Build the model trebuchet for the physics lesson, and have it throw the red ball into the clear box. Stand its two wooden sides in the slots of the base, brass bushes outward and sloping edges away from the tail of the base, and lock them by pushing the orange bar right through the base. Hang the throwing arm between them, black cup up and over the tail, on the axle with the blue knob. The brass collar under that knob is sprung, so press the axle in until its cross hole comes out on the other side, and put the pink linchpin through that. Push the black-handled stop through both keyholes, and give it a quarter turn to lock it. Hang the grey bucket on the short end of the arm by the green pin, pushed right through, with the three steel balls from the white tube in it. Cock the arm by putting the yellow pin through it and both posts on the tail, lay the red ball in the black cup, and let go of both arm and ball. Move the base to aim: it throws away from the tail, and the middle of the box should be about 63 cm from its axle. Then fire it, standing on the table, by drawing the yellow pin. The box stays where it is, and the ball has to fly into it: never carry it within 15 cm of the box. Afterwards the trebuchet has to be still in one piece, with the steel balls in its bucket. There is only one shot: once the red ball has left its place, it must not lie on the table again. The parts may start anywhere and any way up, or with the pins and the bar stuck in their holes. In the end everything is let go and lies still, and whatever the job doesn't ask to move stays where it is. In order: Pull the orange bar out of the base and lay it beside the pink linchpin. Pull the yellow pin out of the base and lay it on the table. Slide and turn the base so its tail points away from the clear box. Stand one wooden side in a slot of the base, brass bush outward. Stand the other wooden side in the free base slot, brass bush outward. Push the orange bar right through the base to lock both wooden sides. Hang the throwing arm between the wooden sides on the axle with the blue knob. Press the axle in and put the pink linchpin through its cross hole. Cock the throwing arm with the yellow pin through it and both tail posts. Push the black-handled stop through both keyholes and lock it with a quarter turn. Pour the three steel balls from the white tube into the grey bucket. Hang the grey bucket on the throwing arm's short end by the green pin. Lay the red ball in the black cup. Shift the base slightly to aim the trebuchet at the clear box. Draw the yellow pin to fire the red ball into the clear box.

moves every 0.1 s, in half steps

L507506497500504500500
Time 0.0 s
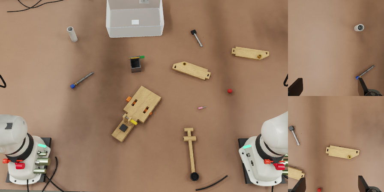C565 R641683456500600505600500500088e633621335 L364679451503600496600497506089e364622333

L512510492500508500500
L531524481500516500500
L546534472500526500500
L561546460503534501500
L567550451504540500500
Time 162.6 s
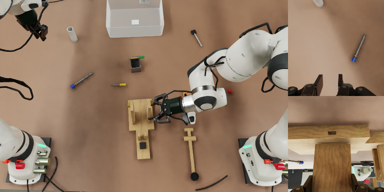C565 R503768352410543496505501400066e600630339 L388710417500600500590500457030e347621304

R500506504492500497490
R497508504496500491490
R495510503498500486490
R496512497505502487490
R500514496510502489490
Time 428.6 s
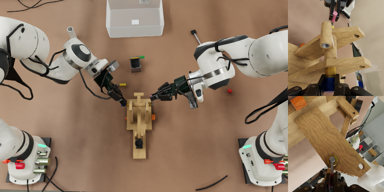C565 R507744360409535476499442419009e608621323 L478751355562547437496422438020e388627338

R504526471503496496491 L485502496512502507490
R506530471503494496491 L485502496512502507490
R507524472504494494491 L485502496510502506490
R507520472504494494491 L485502496508502507490
R507520472504492494491 L485502496507502506490
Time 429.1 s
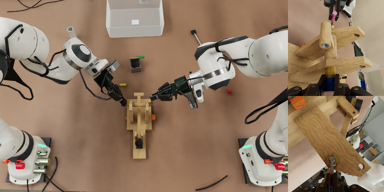C565 R507744360409534477499442419009e608621323 L478751355561549438496423436020e388627337

R507520472504492494491 L485502496507502506490
R507520472504494494491 L485502496507502506490
R507520472504492494491 L485502496507502506490
R507520472504494494491 L485502496507502506490
R507520472504494494491 L485502496507502506490
R507520472504494494490 L485502496507502506490
R507520472504494494491 L485502496507502506490
R507520472504494494491 L485502496507502506490
R507520472504494494491 L485502496507502506490
R507520472504494494491 L485502496507502506490
R507520472504494494491 L485502496507502506490
R507520472504494494491 L485502496507502506490
R506516480504494494491 L485502496519502507490
R506510484504494494490 L485502496531500505490
R506506489504494494491 L486502498541500507490
R506502495504494494491 L486502498547500507490
R507504492504494494490 L486502498524498504490
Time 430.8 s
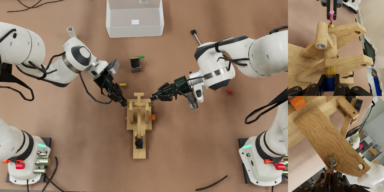C565 R507744360409534477499442419009e608621323 L478751355559559445497434425020e385624333

R510504489504494494491 L485500496499498503490
R511506486504494494490 L486500498480498500490
R514506482504494494491 L486500498468498502490
R513508481504494494491 L486500498459500502490
R509510478504494494491 L486500498454500502490
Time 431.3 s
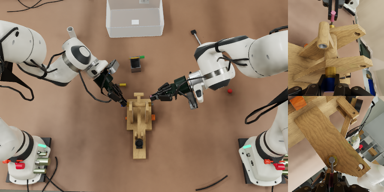C565 R507744360409534477499442418009e608621323 L478751355561554442497428430020e386625334

R509510476502494495491 L486500498453502502490
R507512472502494495491 L486500498453502504490
R504514471502494495491 L486500498477504507490
R502518472502494495491 L485502496501504506490
R502520471502494495491 L485502496519504509490
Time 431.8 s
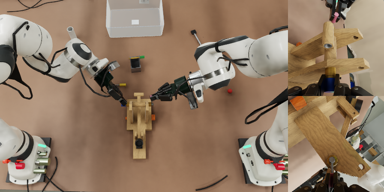C565 R507744360409534477499442418009e608621323 L478751355562541433495417444020e390629342

R500524471502494495491 L485502496533502509490
R502530471502494495491 L485502496530502508490
R506534471502494495491 L485502496523500507490
R506536471504494494491 L485502496514500507490
R507530472504494494491 L485502496509500505490
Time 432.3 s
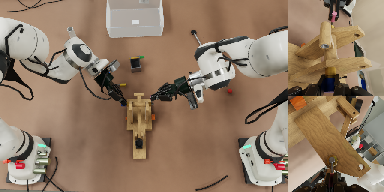C565 R507744360409534477499442418009e608621323 L478751355560549437496423436020e388627338

R505524473504492494491 L485502496506500504490
R506520475504492494491 L485502496506500504490
R506518475504492494491 L485502496506500504490
R506518475504492494491 L485502496506500504490
R506518475504492494491 L485502496506500504490
R506518475504492494491 L485502496506500504490
R506518475504492494491 L485502496506500504490
R506518475504492494491 L485502496506500504490
R506518475504492494491 L485502496506500504490
R506518475504492494491 L485502496506500504490
R506518475504492494491 L485502496506500504490
R506518475504492494491 L485502496506500504490
R506518475504492494491 L485502496506500504490
R506518475504492494491 L485502496506500504490
R506518475504492494491 L485502496506500504490
R506518475504492494491 L485502496506500504490
R507514477504492494491 L485502496506500504490
R506512480504492494491 L485502496506500504490
R507502488504492494491 L485502496506500504490
R508494494504492494491 L485502496506500504490
R511486504504492494491 L485502496506500504490
R513478514502494495491 L485502496506500504490
R515476517502496495491 L485502496506500504490
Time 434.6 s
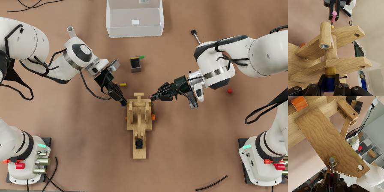C565 R507744360410535475500443418009e608621323 L479751355560550438496424435020e388627337

R515474522 L485502496504500505490
R515474522 L482502495504500505490
R513474523 L482502495
R513474523 L482502495
R513474523 L482502495
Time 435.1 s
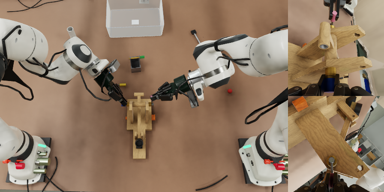C565 R507744360411537474501443418009e609621323 L479751355560552439497426433020e387626336

R513474523 L483502497
R514474524 L485502496
R511474524 L486502498
R509478520 L488502497
R507486514 L490502498
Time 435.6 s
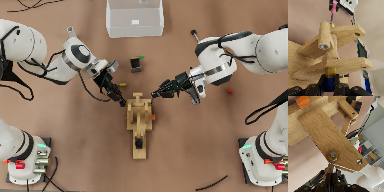C565 R509741363411537475500444417009e612620323 L477751355560552440497426433020e386626335

R503494505 L493502499
L493502499
R496506497
R497506499 L504502498
R496504500 L506502499
R496504500 L506502499
R496504500 L506502499
R496504500 L506502499
